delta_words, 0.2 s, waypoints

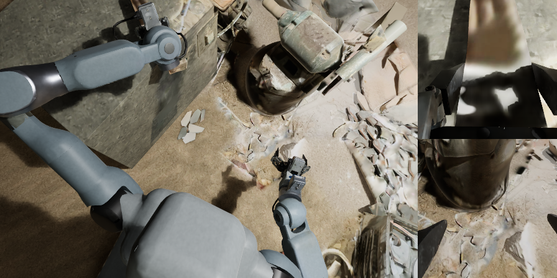R 328 1055 183, 23 57 79, 96 0 -28, 101. L -200 805 583, -28 67 69, 92 -2 39, 66. Camera 1428, 0 98 22, 100 0 0

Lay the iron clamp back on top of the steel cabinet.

L left 12 up 1 away 17 tipaway 1 ccw 4 tipleft 1 close 40
